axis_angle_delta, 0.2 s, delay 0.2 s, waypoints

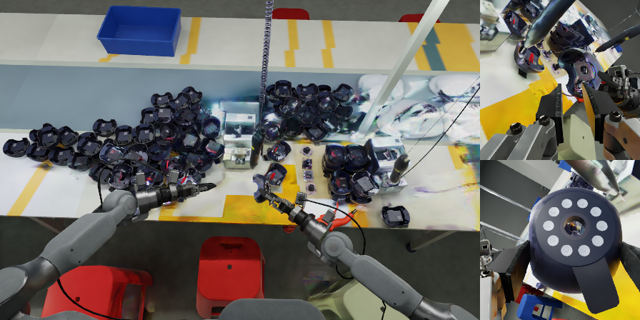R 502 -32 152, 64 75 -14, 29 -41 -87, 75. L 499 147 196, 34 -90 -26, -47 -40 79, 18. Camera 64 43 1148, 49 1 -87, 3 -100 0

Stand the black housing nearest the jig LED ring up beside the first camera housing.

right position: 0.0 -3.7 -2.0; rotation: -0.99 0.08 -0.08 26.2; gripper: 6.2
left position: 3.1 5.9 -2.5; rotation: 0.94 -0.27 -0.22 25.4; gripper: 1.8
